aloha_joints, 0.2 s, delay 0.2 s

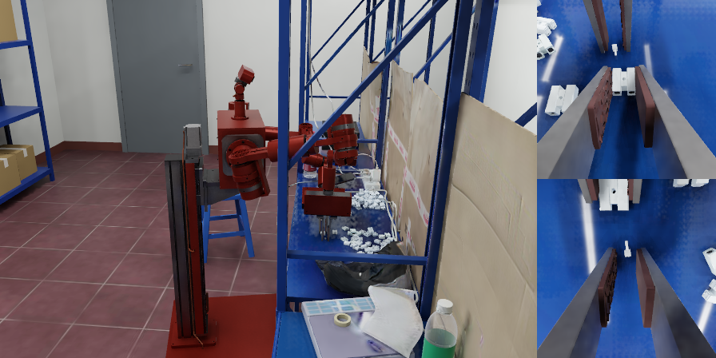R joints 15 69 -22 -104 101 70 0, 340 -257 13, -1 1 -100, 98 -20 -1, 14. L joints 2 105 16 -75 -112 24 25, 343 -201 16, -15 -78 -61, -98 19 0, 16. Torso joints 586. Base. Camera -23 -1785 804, 10 93 -34, 99 -10 0
[0.035, 1.841, 0.276, -1.308, -1.959, 0.425, 0.438, 0.17, 0.263, 1.208, -0.391, -1.822, 1.762, 1.224, 0.003, 0.15, 0.586, 0.000, 0.000, 0.000]

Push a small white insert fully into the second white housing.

[0.036, 1.841, 0.274, -1.308, -1.955, 0.426, 0.437, 0.09, 0.264, 1.200, -0.394, -1.827, 1.760, 1.223, -0.002, 0.13, 0.586, 0.000, 0.000, 0.000]
